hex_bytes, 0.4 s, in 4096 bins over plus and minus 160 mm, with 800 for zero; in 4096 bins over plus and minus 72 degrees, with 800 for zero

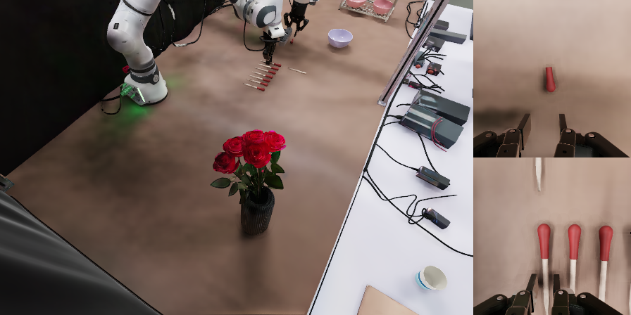R 173 850 1212, 4 100 -2, -44 0 -90, 21. L 308 791 1378, -8 100 1, 89 8 -46, 36. Camera 869, 0 83 56, 100 0 0

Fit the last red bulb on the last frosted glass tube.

8257FB6C97F97F7809C268017FF8487E580176D96D
